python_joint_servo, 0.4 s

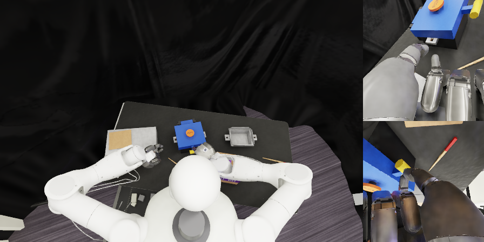R joints 85 -49 -23 116 -117 -2 -29, 410 -52 132, 30 17 -94, -82 -46 -34, 0, tips -34 -96 194, -35 -100 193, -23 -72 106, -6 -78 95, 15 -80 89. L joints 111 -67 -42 117 66 -38 -16, 423 155 169, 60 -77 -24, -38 -1 -93, 15, tips -42 86 196, -40 110 196, -18 76 104, 0 81 93, 21 83 87. Camera 10 32 1243, 48 1 -88, 2 -100 0
right.servo_j([1.483, -0.860, -0.403, 2.023, -2.035, -0.036, -0.508])
right.gripper.move(0.000)
right.move_thumb(-0.034, -0.096, 0.194)
right.move_index(-0.035, -0.100, 0.193)
right.move_middle(-0.023, -0.072, 0.106)
right.move_ring(-0.006, -0.078, 0.095)
right.move_little(0.015, -0.080, 0.089)
left.servo_j([1.939, -1.167, -0.732, 2.037, 1.145, -0.658, -0.279])
left.gripper.move(0.015)
left.move_thumb(-0.042, 0.086, 0.196)
left.move_index(-0.040, 0.110, 0.196)
left.move_middle(-0.018, 0.076, 0.104)
left.move_ring(0.000, 0.081, 0.093)
left.move_little(0.021, 0.083, 0.087)

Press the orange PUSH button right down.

right.servo_j([1.549, -0.802, -0.252, 1.944, -1.868, 0.138, -0.403])
left.gripper.move(0.017)
left.move_thumb(-0.041, 0.087, 0.196)
